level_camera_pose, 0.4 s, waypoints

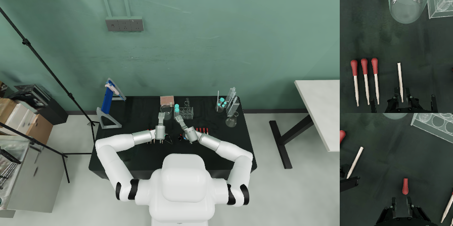R 77 1220 545, -17 92 34, 89 -1 46, 22. L -70 1225 559, 0 94 34, 100 0 1, 15. Camera 1283, -1 85 53, 100 1 0
R519805386483592534589499546022 L483806390500594534600500501015

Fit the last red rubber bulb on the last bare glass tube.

R522806388487594531592500539022 L483806390500594534600500501016
